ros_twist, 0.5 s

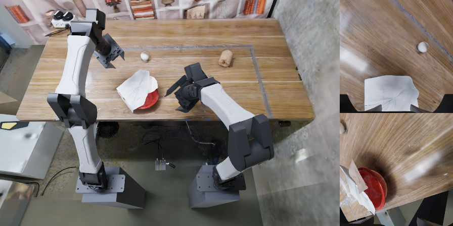R 319 -53 121, 39 40 -83, -56 -61 -56, 74. L 462 173 219, 46 -4 -89, 57 -76 32, 49. Camera -121 -48 858, 46 1 -89, -1 -100 -1

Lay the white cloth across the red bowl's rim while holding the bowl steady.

right_twist: {linear: {x: -0.001, y: 0.000, z: -0.001}, angular: {x: 0.00, y: 0.01, z: 0.00}}
right_gripper: {position: 0.074}
left_twist: {linear: {x: -0.001, y: 0.001, z: 0.000}, angular: {x: -0.01, y: 0.00, z: 0.00}}
left_gripper: {position: 0.049}
